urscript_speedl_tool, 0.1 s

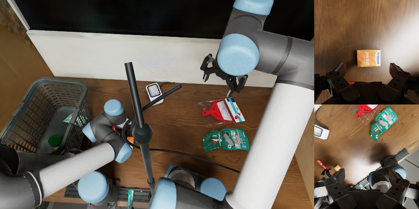R 210 505 412, 0 100 0, 72 0 -69, 85. L -151 966 439, 9 100 0, -7 0 -100, 85. Camera 1081, 1 83 55, 100 -1 0

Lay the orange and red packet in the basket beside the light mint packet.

speedl(in_tool([0.000, 0.000, 0.000, 0.00, 0.00, 0.00]), a=5) # right
rq_move(0) # right
speedl(in_tool([-0.002, -0.001, 0.012, 0.00, 0.00, 0.00]), a=5) # left
rq_move(0) # left
